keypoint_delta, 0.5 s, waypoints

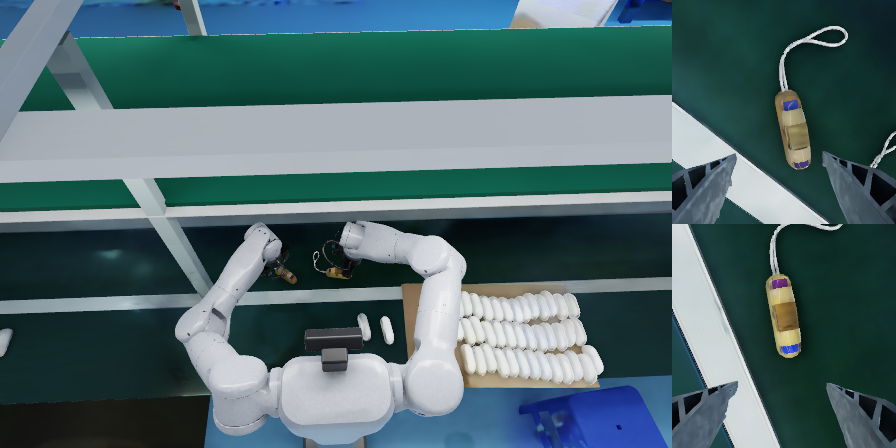R 54 1284 671, -6 99 13, 32 -11 94, 57. L -206 1288 666, 3 99 14, 70 -12 70, 58. Camera 1390, 0 83 55, 100 0 0

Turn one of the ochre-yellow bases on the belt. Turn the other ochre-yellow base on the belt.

R481512513510500496497503490 L510510518489506486504498484
